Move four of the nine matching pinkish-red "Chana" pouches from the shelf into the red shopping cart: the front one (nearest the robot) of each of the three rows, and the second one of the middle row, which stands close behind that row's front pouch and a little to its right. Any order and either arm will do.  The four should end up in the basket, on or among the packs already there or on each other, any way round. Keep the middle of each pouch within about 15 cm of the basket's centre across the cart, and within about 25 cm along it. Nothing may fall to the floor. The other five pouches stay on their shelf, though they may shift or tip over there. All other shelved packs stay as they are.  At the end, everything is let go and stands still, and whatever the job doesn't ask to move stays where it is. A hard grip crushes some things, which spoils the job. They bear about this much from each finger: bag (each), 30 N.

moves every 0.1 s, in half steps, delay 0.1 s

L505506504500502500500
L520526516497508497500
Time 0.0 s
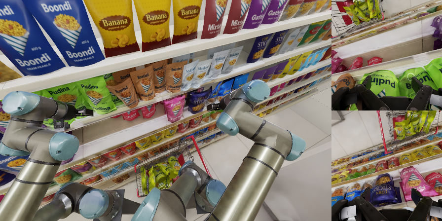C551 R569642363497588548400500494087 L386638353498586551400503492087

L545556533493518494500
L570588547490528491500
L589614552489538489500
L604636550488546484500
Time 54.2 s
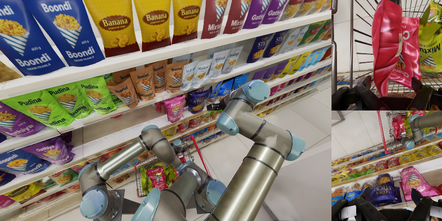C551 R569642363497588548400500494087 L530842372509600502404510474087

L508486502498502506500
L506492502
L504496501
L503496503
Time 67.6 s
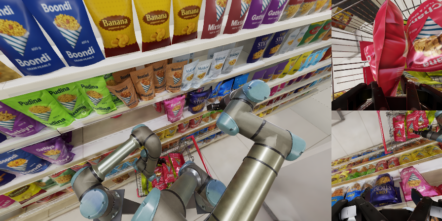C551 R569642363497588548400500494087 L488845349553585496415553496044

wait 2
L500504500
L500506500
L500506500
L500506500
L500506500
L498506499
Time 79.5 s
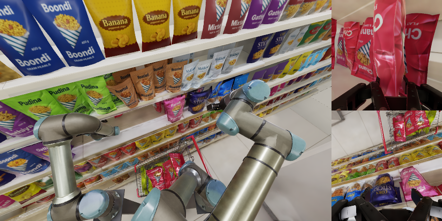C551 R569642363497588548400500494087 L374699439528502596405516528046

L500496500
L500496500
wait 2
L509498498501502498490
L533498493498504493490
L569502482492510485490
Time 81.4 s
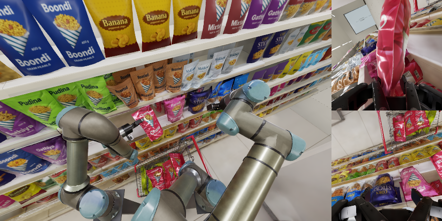C551 R569642363497588548400500494087 L459700382576517563462590522042

L581492346453524476490
L562492360458520480490
L545492378463516485490
L530494400468512489490
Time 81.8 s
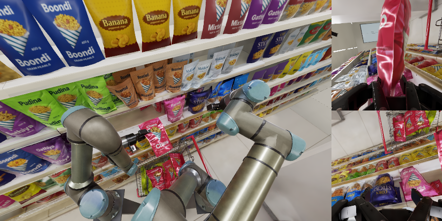C551 R569642363497588548400500494087 L472699356586521546476597499042

L519494426475510493490
L511498455485506496490
L503498480494504498490
L502500494
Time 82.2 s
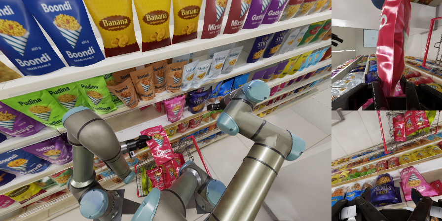C551 R569642363497588548400500494087 L474699347589523540479597489042

hold
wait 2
L501506502
L506518508502500507490
L514538518506500514490
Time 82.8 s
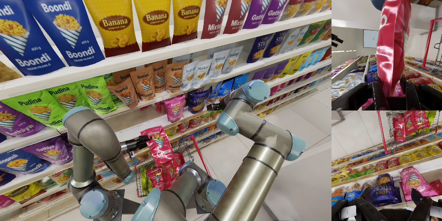C551 R569642363497588548400500494087 L474700347589524539479597490042

L521558529508502523490
L525578536511504528490
L528596541513506537490
L532614542515510544490
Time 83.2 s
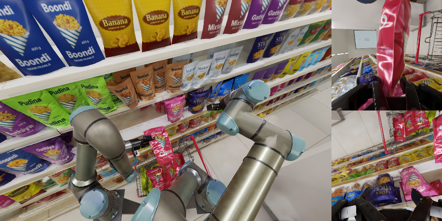C551 R569642363497588548400500494087 L479712353585536540462593497042

L532628542517514549490
L531642538518518553490
L526652532519522557490
L522660527518528561490
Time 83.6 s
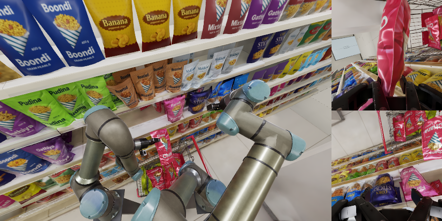C551 R569642363497588548400500494087 L484737360573558537435575512041

L513664520520534562490
L507666512518538563490
L498664506517542565490
L492658500513546564490
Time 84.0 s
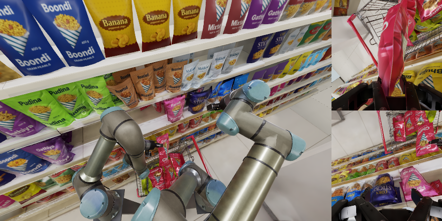C551 R569642363497588548400500494087 L486763363556577531418546533041

L483650493512550561490
L479640488508552558490
L473630486505552555490
L471616486504550553490
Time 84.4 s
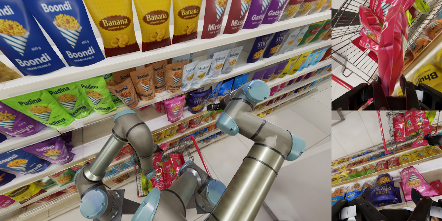C551 R569642363497588548400500494087 L483790362531592523422511562040

L469602483501548548490
L469586483499544541490
L471572486497538534490
L474558489498532529490
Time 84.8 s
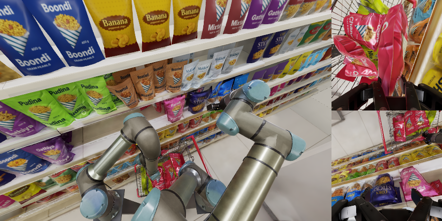C551 R569642363497588548400500494087 L477810359507598517446489584040

L480542490498524522490
L487526494498516514490
L493510496498506506490
L497504497
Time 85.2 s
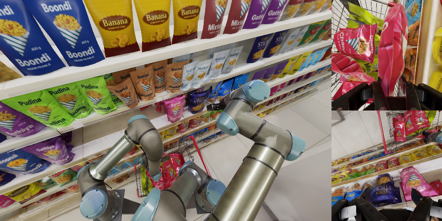C551 R569642363497588548400500494087 L475815358500599516457485589040

hold
hold
hold
L500518500497500503490
L503560503492496512490
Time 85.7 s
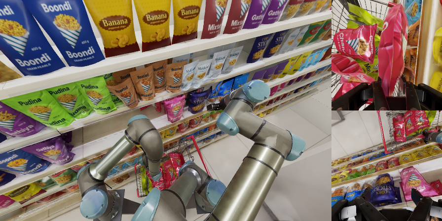C551 R569642363497588548400500494087 L475816358499599516457485589040

L507612504483494522490
L506648502479490531490
L499654496476490533490
L491634493479490531490
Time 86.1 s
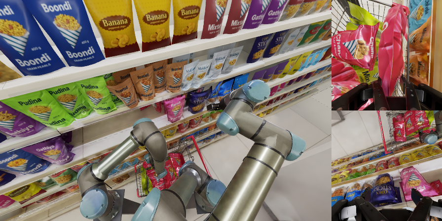C551 R569642363497588548400500494087 L476839358482598503455489589040

L491590493486494521490
L495540496493496510490
L496512493
L499502498
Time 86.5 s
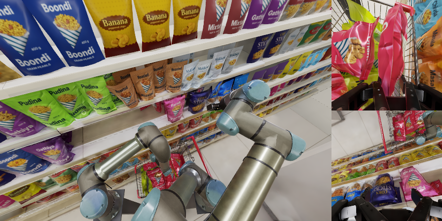C551 R569642363497588548400500494087 L475850357473596497453490588040

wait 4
L498502499
L498504499
L500506500
L502506501
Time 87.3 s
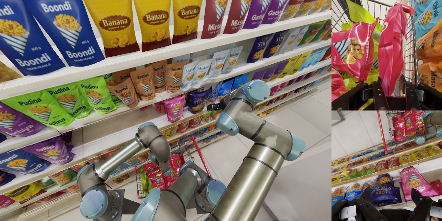C551 R569642363497588548400500494087 L475851357473596496453490588040

L502504501
L500500500
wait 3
L496500499
L494500500501500498490
L492500500
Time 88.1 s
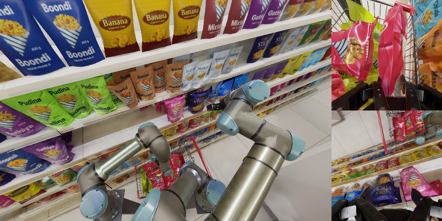C551 R569642363497588548400500494087 L474851357473596497453490588040

L492500500501500496490
L492502500
L492502500
L492502500
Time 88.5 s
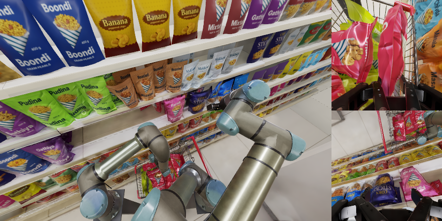C551 R569642363497588548400500494087 L473851357475597497453490588040

L492500498501500498490
L494502500
L494502498
L494502500
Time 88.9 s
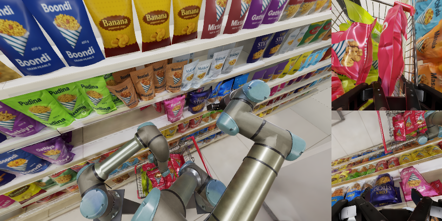C551 R569642363497588548400500494087 L472851357476597497453491588040

L494500500501500498490
L492500500
L492502498
L494502498501500498490
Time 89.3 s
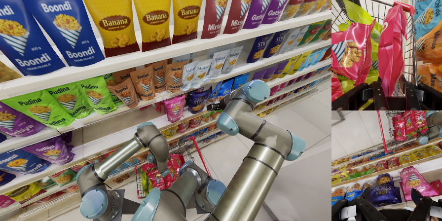C551 R569642363497588548400500494087 L471851357476597498453491588040

L494502498
L494502498
L496502499
hold
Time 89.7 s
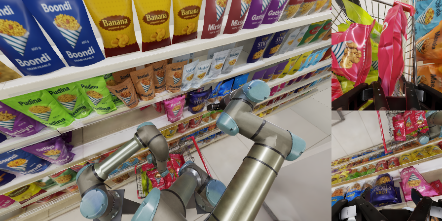C551 R569642363497588548400500494087 L471851357477597498453491588040

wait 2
L498502499
L500504500
L500506500
L501506502
L502506501
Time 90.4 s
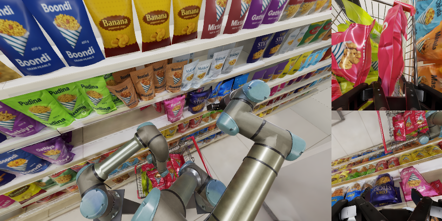C551 R569642363497588548400500494087 L470852357477597498453491588040

L501504502
L502504501
L502504501
L502506501
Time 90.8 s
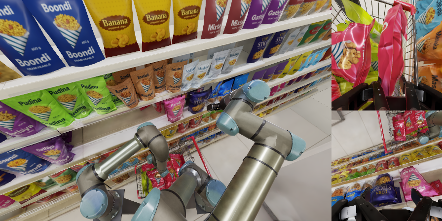C551 R569642363497588548400500494087 L470853357477597498453491588040

L502506501
L502506501
L502504501
L502504501
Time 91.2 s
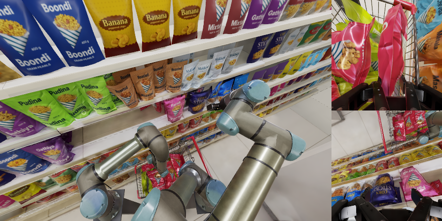C551 R569642363497588548400500494087 L470854357477597498453491588040

L502504501
L502506501
L502506501
L502506501
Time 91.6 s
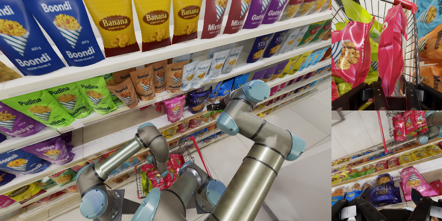C551 R569642363497588548400500494087 L470855357477597498453491588040

L502504501
L500500500
L500500500
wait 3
L500500500501500496490
L498500499502500494490
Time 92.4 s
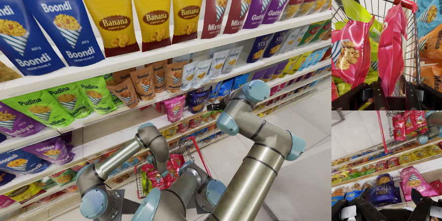C551 R569642363497588548400500494087 L470856357478597498453491588040

L494502498503500490490
L492502498502500492490
L492502498503500490490
L495502496502500492490
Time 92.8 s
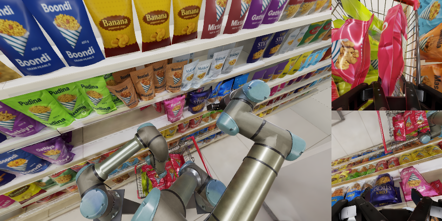C551 R569642363497588548400500494087 L470856357483598499452492588040

L495502496503500490490
L494502498502500492490
L494502498502500494490
L496502499
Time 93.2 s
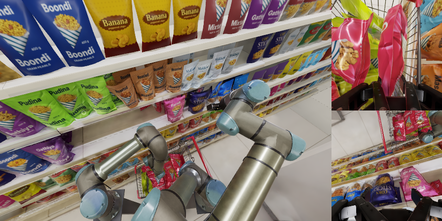C551 R569642363497588548400500494087 L469856357488599501452493587040

hold
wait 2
L498502499
L498504499
L496504499
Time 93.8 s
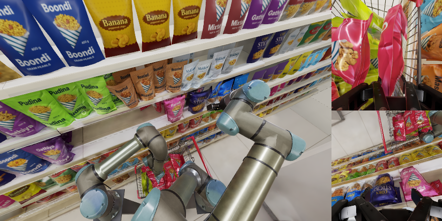C551 R569642363497588548400500494087 L469856356488599501452493587040

L498504499
L500500500
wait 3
L500502500
hold
L498504499
L498506499
L498508499
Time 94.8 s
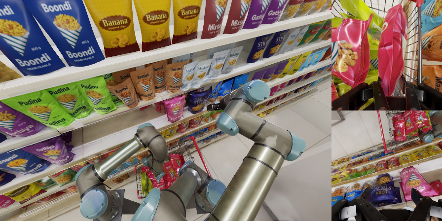C551 R569642363497588548400500494087 L468857356489599501452493587040

L496508499
L496506499
L500500500
L500500500
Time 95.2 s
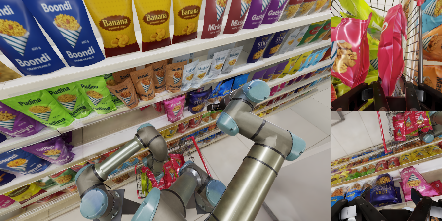C551 R569642363497588548400500494087 L468858356489599501452493587040

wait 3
L500500500500500500519
L500498500500500500519
L500498500500500500519
L502498501500500500513
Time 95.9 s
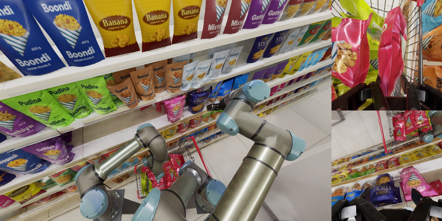C551 R569642363497588548400500494087 L468858356488599501452493587052

L502496501
L502494501
L500468500
L497444497
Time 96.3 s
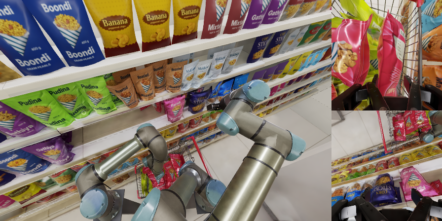C551 R569642363497588548400500494087 L468856356488599501452493587059

L497410495500500500516
L498396493500500500516
L502382486500500500528
L505378481500500500515
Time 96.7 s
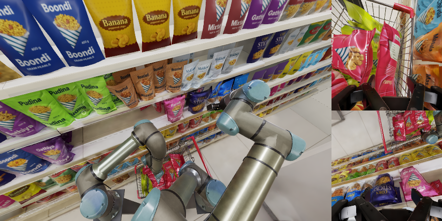C551 R569642363497588548400500494087 L467838355488599501452493587074

L508378477500500500512
L509382476
L505428483
L502470492
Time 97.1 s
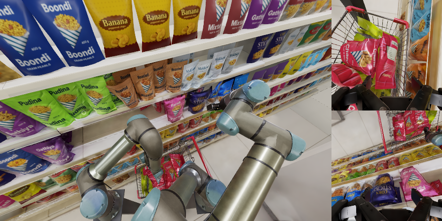C551 R569642363497588548400500494087 L469818351488599501452493587087

hold
hold
hold
hold
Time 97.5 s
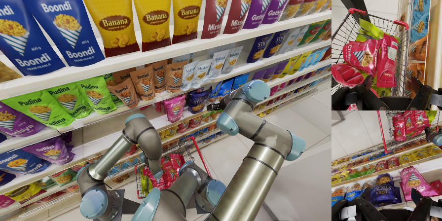C551 R569642363497588548400500494087 L469818351488599501452493587087

hold
hold
hold
hold
